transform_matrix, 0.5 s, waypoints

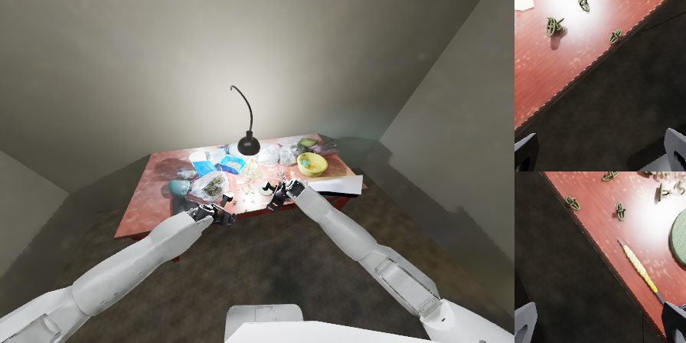R 598 -30 143, 22 45 -87, 90 -43 1, 89. L 512 203 150, 44 -25 -86, -49 -87 -1, 89. Base. Camera 158 58 837, 70 -2 -72, -2 -100 1
right matrix: 0.367 0.904 0.219 0.598 0.786 -0.427 0.447 -0.030 0.498 0.008 -0.867 0.143; gripper: 0.089
left matrix: 0.748 -0.493 0.445 0.512 -0.427 -0.870 -0.247 0.203 0.509 -0.006 -0.861 0.150; gripper: 0.089
base: 0.000 0.000 0.000

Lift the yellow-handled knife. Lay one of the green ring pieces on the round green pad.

right matrix: 0.378 0.898 0.223 0.598 0.784 -0.439 0.439 -0.030 0.493 0.009 -0.870 0.142
left matrix: 0.747 -0.492 0.447 0.512 -0.426 -0.870 -0.246 0.202 0.510 -0.006 -0.860 0.151
base: 0.024 -0.008 0.000
